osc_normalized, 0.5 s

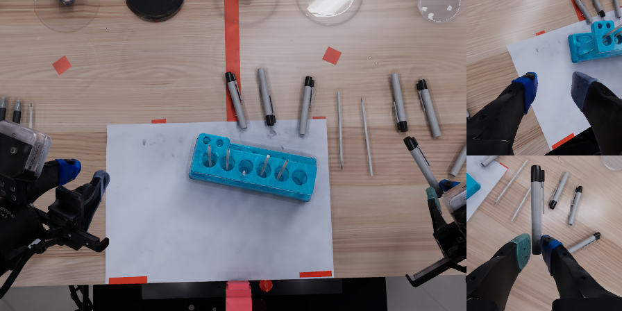R 190 -228 106, 69 22 -69, 48 -85 20, 9. L 218 158 133, 52 -46 -72, -40 -87 27, 29. Camera 157 8 698, 13 -1 -99, -3 -100 0

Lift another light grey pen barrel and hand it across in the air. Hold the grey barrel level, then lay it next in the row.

[0.061, 0.147, 0.094, -0.085, -0.164, 0.342, 1.00, 0.000, -0.311, 0.189, -0.172, 0.071, -0.297, 0.37]
